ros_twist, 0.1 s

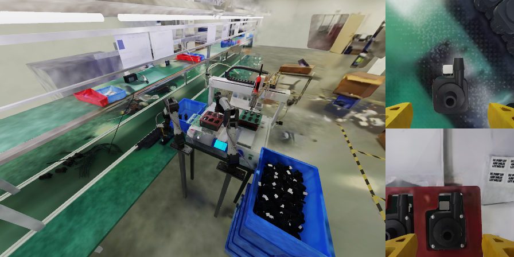R 443 42 336, 51 -2 -86, -1 -100 1, 50. L 106 522 119, -33 23 -92, 60 80 -2, 58. Camera -639 -262 1052, 66 38 -64, 50 -87 0

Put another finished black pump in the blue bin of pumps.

right_twist: {linear: {x: 0.000, y: 0.000, z: 0.000}, angular: {x: 0.00, y: 0.00, z: 0.00}}
right_gripper: {position: 0.049}
left_twist: {linear: {x: 0.001, y: -0.003, z: -0.018}, angular: {x: -0.01, y: -0.01, z: 0.03}}
left_gripper: {position: 0.058}
